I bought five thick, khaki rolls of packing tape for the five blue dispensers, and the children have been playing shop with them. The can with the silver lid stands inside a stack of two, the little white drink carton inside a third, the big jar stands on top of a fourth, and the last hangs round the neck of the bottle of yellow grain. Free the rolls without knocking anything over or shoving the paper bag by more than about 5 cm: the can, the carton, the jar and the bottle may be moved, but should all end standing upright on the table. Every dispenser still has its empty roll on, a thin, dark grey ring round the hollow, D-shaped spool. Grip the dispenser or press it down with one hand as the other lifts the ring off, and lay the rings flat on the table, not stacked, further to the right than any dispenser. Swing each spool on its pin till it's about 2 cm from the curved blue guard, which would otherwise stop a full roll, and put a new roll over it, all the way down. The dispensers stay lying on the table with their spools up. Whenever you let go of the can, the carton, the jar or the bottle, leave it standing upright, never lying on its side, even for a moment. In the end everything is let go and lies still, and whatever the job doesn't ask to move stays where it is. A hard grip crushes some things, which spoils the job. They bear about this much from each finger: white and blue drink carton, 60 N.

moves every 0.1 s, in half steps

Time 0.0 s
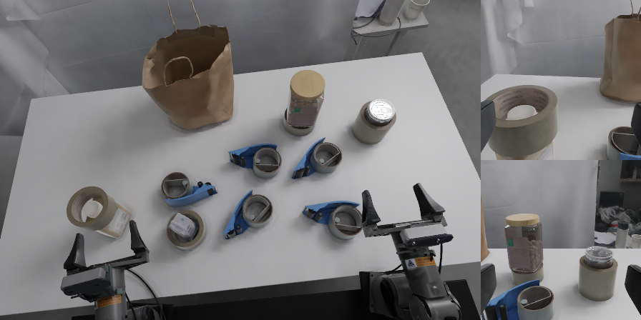C565 R571663303488499599599506512105 L413663287478503598597506521105

R490504503489494507500 L513506508493508495500
R477508507478488511500 L525510513485516492500
R450524510453478520500 L554522521471532486500
R428538511434470526500 L577530526460544483500
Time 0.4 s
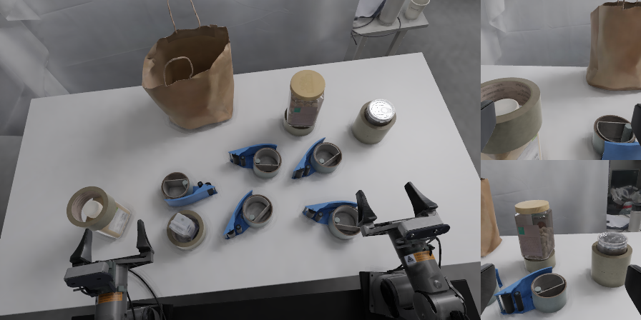C565 R566665304480514597597514518105 L418666290490513599599504510105

R412550507420470528460 L598538524451552486460
R405554502412474526460 L606542519447554489460
R405552498413484522460 L583532510458540495460
R408548497413492520460 L558520505472526497477
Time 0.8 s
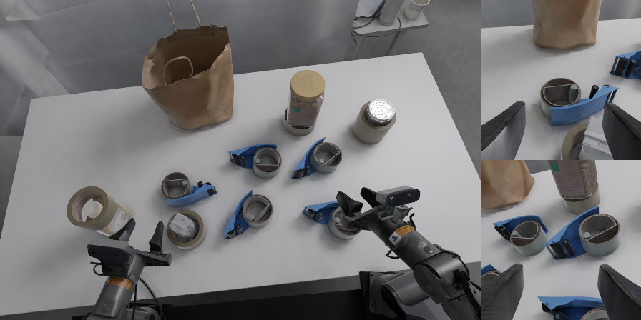C565 R551673304462553575591538520053 L434673293516538591598499483054

R412546497416502512460 L568522504470528500490
R414544497419506506472 L594528507461538505500
R410548493419512500487 L612536506454540511500
R411550489420516494500 L616538504454538516500
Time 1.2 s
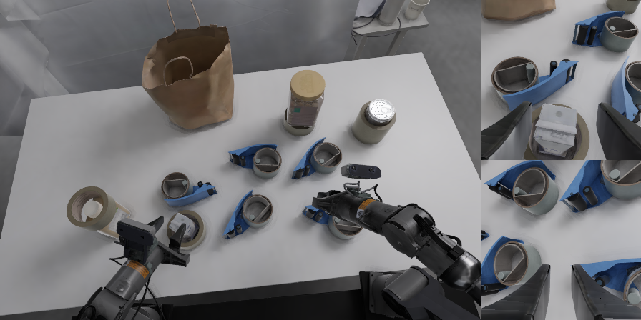C565 R536679303462581545590544497017 L449678293533557575592496462049

R411552487423520487500 L610540503457526519500
R411550485426524481500 L608542503459520519500
R409550485431528473500 L605548501462510517500
R411546485433532470500 L600550502465504520500
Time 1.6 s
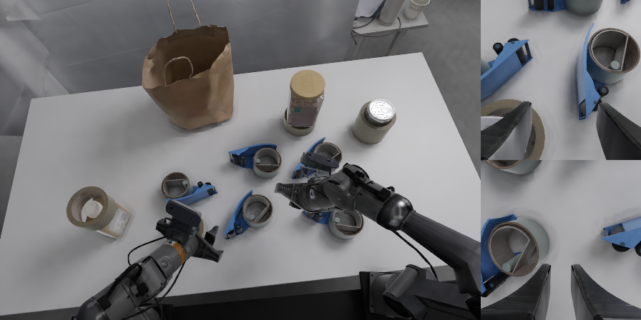C565 R520687302477597512592526471016 L467686294534576555588496452049

R421542484443534471500 L586550503472496517500
R431538484449532474500 L574546503478492513500
R452532482464526479500 L550540504487492510500
R466528484474518485500 L534534506493494507500
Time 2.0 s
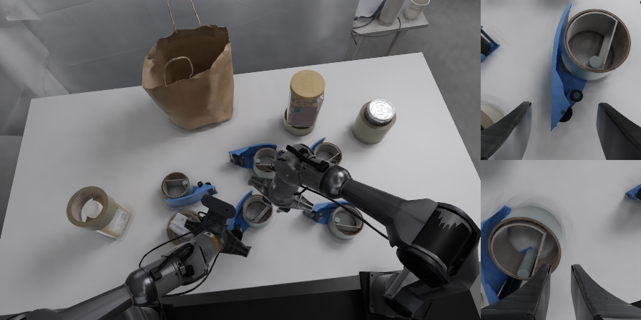C565 R509692302490599491587505452016 L478694294526585545589497455049

R484518486485510492500 L516520504
R493510491491504495500 L510510503
R499504492494502497500 L508500503
R501502494 L508498501
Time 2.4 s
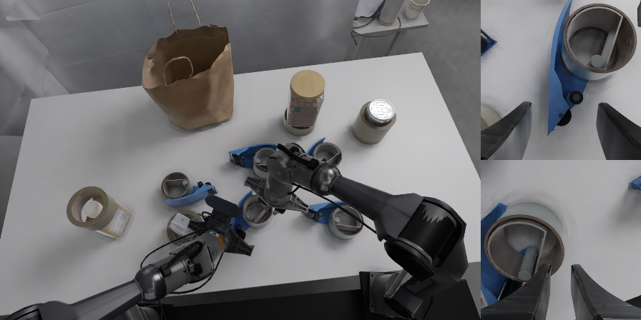C565 R507694301491599487586501450016 L479697294524586545590498456049

R501500494 L508498501
R501500494 L508498501
R500500496 L506498501
hold
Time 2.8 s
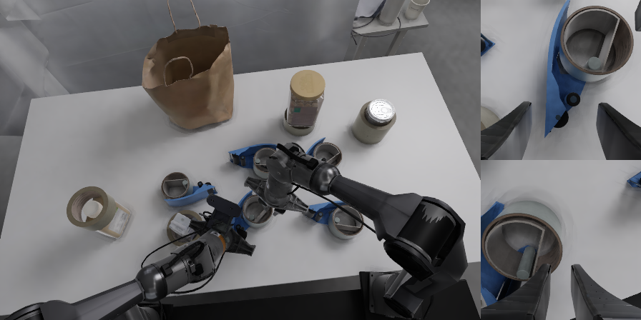C565 R507694300492599486586500449016 L480696295524586545590498456049

hold
hold
hold
L501516506500502500500
L504530513
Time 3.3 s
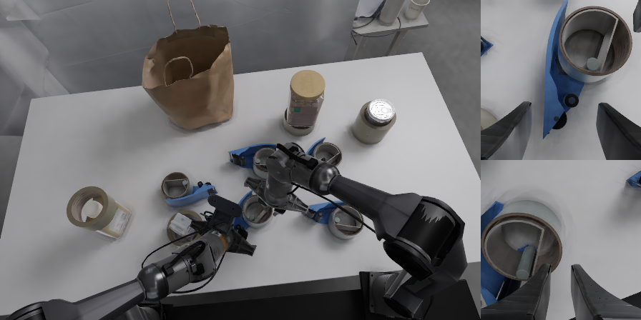C565 R507694300492599486586499449016 L480697295524586545589498455049

L506540517
L502546516
L499544512
L497540508
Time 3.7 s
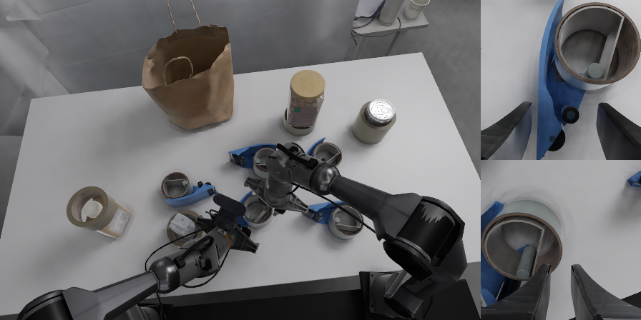C565 R507694300492599486586499449016 L482703297525586545589498454049

L497534506
L496530503
L494522501
L492514499
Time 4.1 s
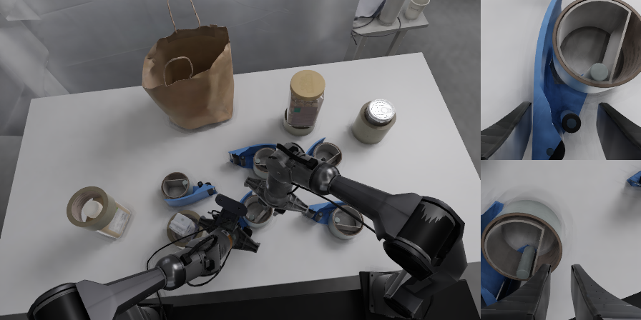C565 R507694300492599486586499449016 L483707298525585545589498454049

L492508499
L490506499
L490506499
L492506497
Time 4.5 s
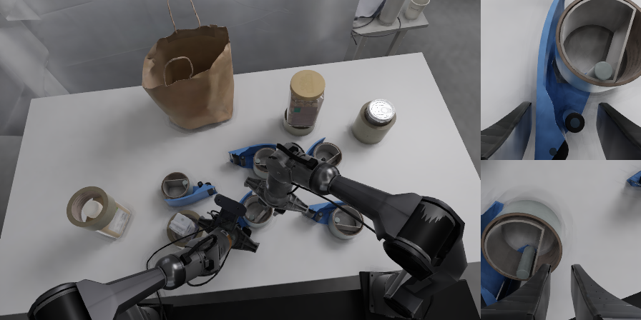C565 R507694300492599486586499449016 L482708298525586545589498455049

L496504498498500500472
L498502500498500500472
L500500500500500500484
L500498500500500500487
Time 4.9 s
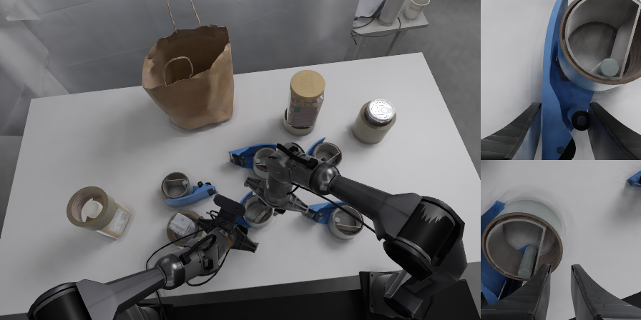C565 R507694300492599486586499449016 L481708298525586545589498455034

L500500500500500500487
L500500500500500500487
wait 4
R500508500
R500516502
R498526500
R498534500
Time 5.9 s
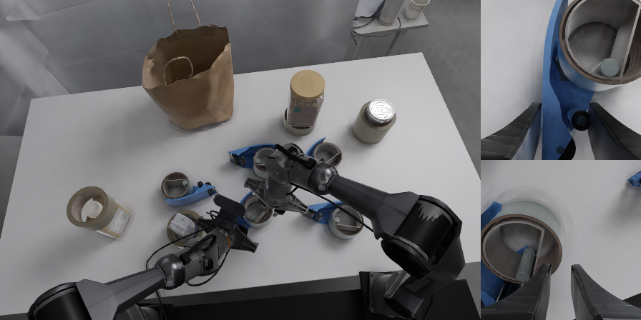C565 R507696300493599485586498449016 L481708298525586545589498455034

R498542498
R498546498
R498546498
R498544498
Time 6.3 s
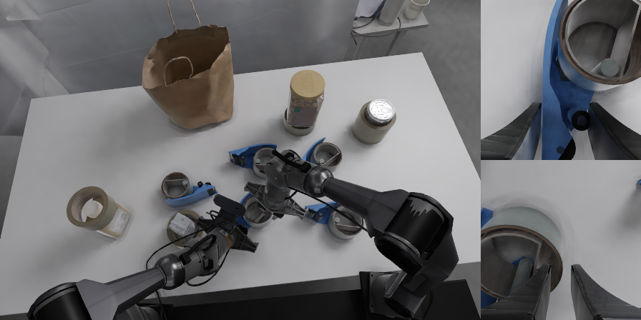C565 R507702300493599485585498448016 L481708298525586545589498455034

R498538498
R498536498
R500524500502498500495
R500514500502498500495
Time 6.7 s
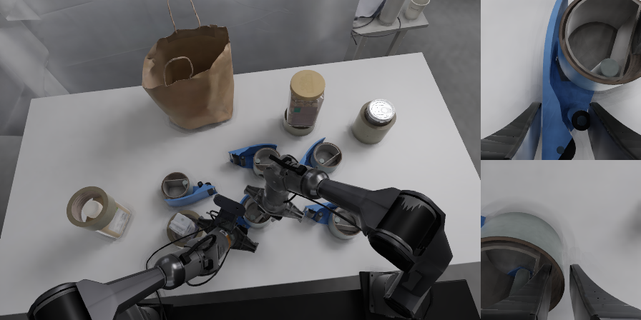C565 R506707299493599485585498448013 L481708298525586545589498455034

R502508500
R502506500
R502506500
R504506500
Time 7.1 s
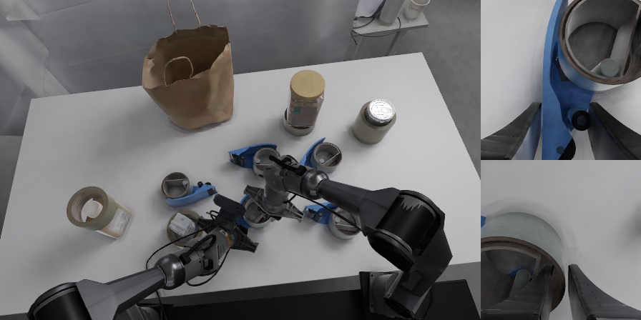C565 R506707299493599485585498448012 L481708298525586545589498455034

R504506500
hold
hold
hold
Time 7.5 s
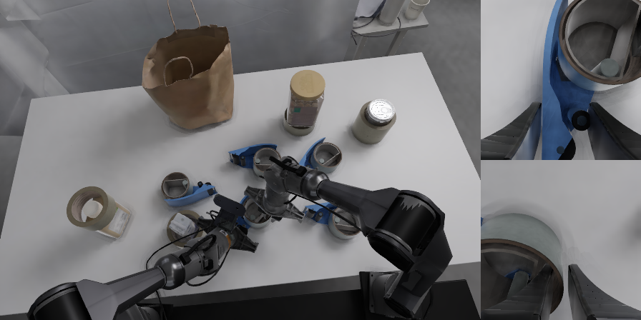C565 R507708299493599485586499449012 L481708298525586545589498455034

R500500500500500500488
R500498500500500500488
hold
hold
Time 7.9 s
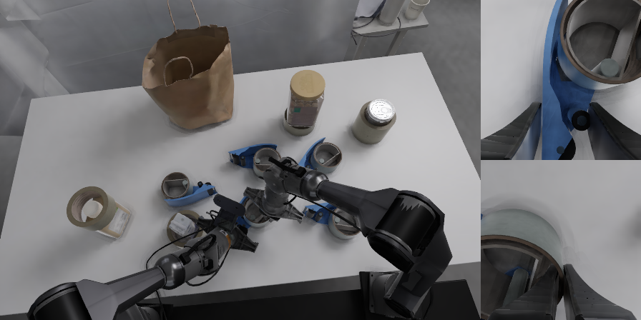C565 R506708299493599485586499449003 L481708298525586545589498455034

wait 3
R502492500500504500497
R502486498500506502497
R503486494500520502497
R501490488500530502497
R498494484500538500497
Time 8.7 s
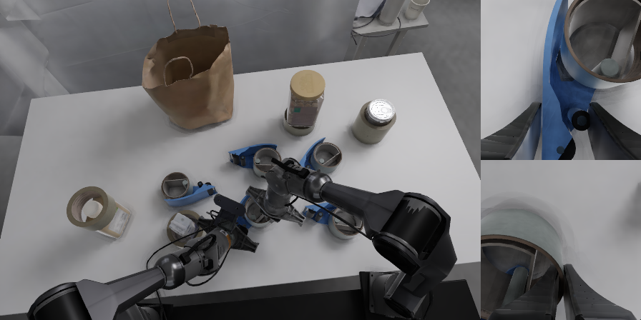C565 R507706298491599486581498441003 L482708298525586545589498454034

R496496481500540502497
R494496481500542502497
R492496481500542502497
R490496483500544502497
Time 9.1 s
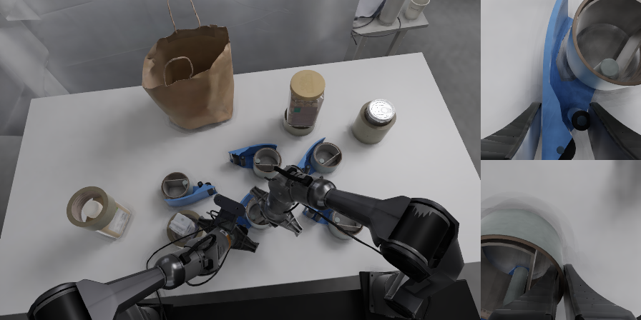C565 R506706295489599488566499425003 L482708298525586545589498454034

R490496483500544502497
R490496485500544502497
R490496485498542502497
R490496485498536502497
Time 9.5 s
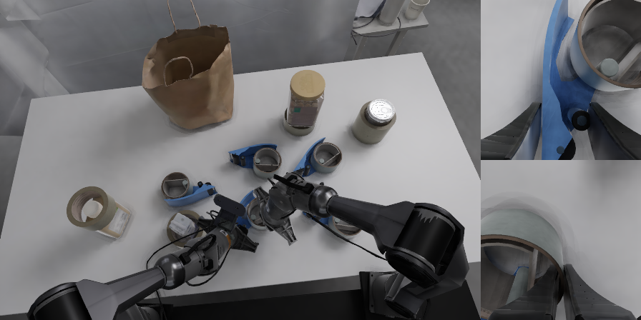C565 R504706293486599491547499412003 L482708298525586545589498454034

R492496487498532502497
R493496489500520502497
R497496492500510502497
R499496494
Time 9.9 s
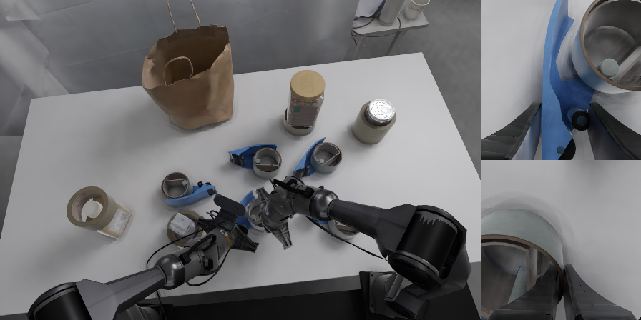C565 R503706292485599493537499407003 L482708298525586545589498454034

R499496494
R499496496
R499496496
R499498496
R499498496
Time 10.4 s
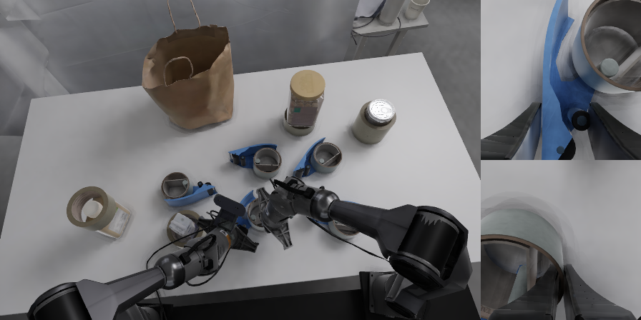C565 R503706292485599493537499407003 L482708298525586545589498454034

hold
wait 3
R500492504
R499484508
R499466508
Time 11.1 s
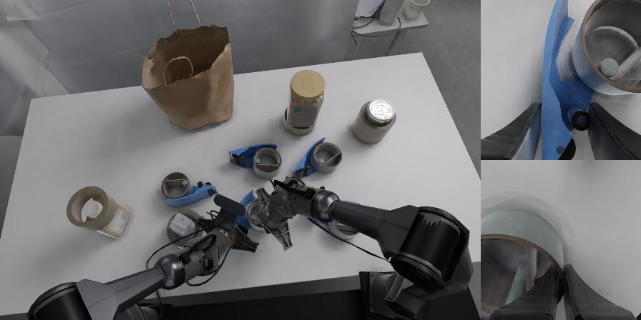C565 R502705291484599493537499407003 L482708298525586545589498454034

R499450508
R499442506
R501442506
R501438506
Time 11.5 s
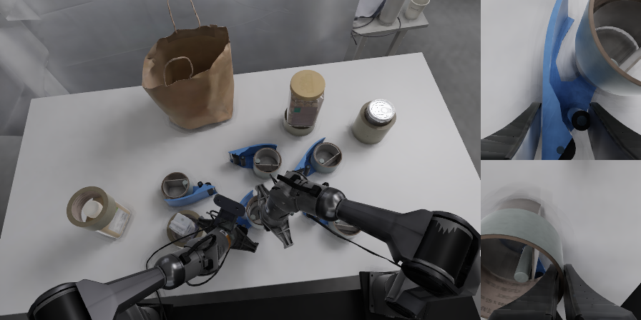C565 R502697291484598492537499407003 L481708298525586545589498454034

R501434506
R507436509
R511440511
R539460529501502494497
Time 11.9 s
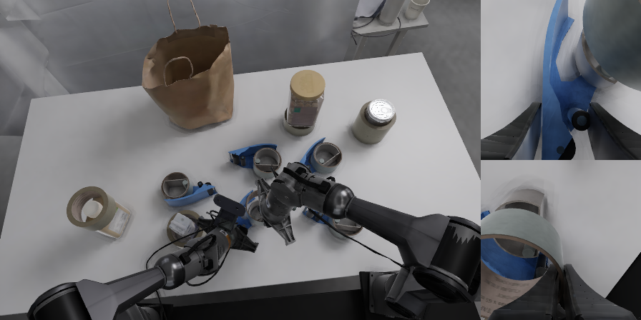C565 R502687292484598492537499407003 L481708298525586545589498454034

R565476546501506492497
R609496566501506492497 L500500500500500500515
R642508578501504494497 L500500500500500500515
R666516573501504494497 L498484498500500500511
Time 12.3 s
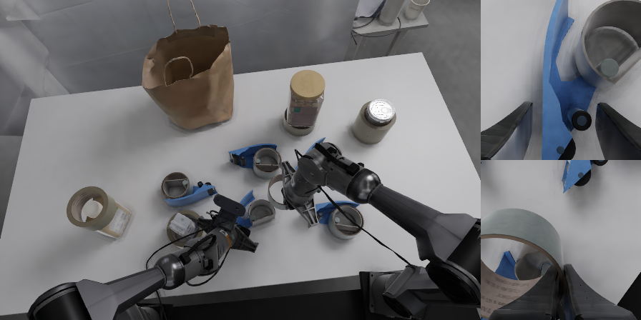C565 R519686302485599493531498405003 L481708298525586545589498454047

R673518568500502498497 L497468494
R673516555502502500497 L494442487
R672516547502502502497 L494424481
R671522533502504502497 L496434487499498496500
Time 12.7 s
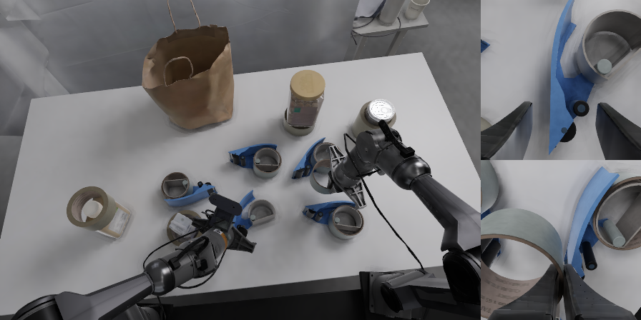C565 R547689312484599495526499404003 L479700297524586545590498456048

R670526525500506502497 L499448496499496496500
R665536514498508500497 L501466528491482489460
R662546508496510500497 L503474559486468482460
R633556500494508497497 L505480591476450469467
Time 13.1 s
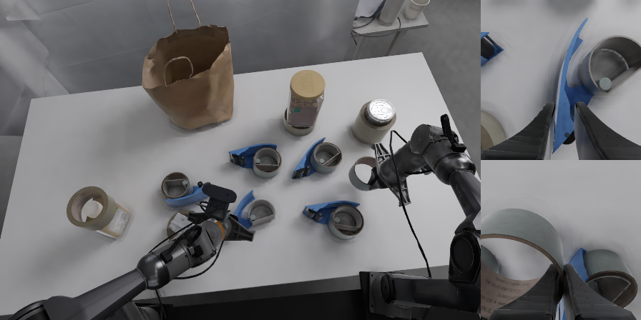C565 R574694314482598495519498402003 L479695302523587543595490469007

R607558495494506497497 L509486608469440458487
R565560496 L513486626466436447500
R536562498 L515482637467436442500
R518556500 L516480645469446440500
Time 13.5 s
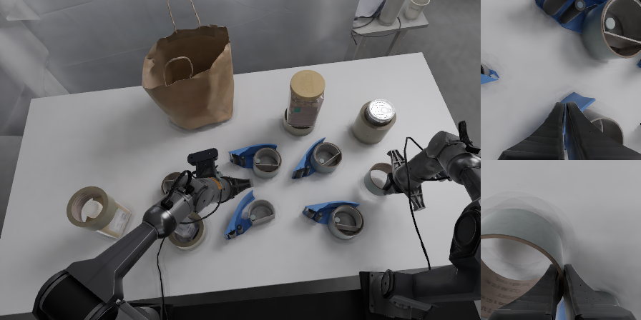C565 R583703314482598493516496401003 L480694322532587537592462510000

R512546501 L516480651471454438500
R510530501 L516482633479466443500
R508516501 L516482613484474448500
R506510501 L517488579491484461500
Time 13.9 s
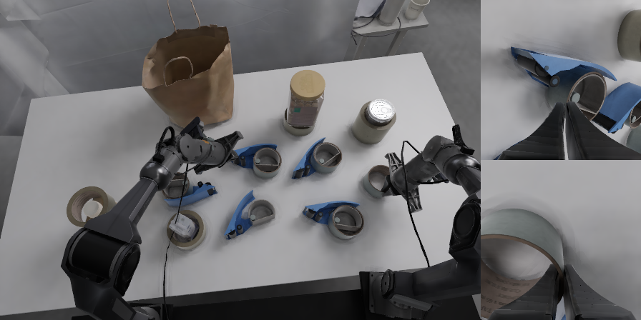C565 R584707314483598494517497401003 L482693343550579535571439536000

R506506501 L517494555495490471500
R504506499 L513496528500496484500
R504506499 L508496515501500492500
R504506500 L505492507
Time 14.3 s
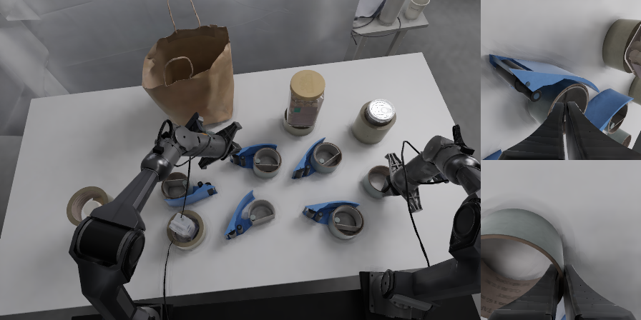C565 R584707314483598493517496402003 L485693347556575535564434540000

R504504500 L503492506
R502504498 L501492504
L501494506
L501494504
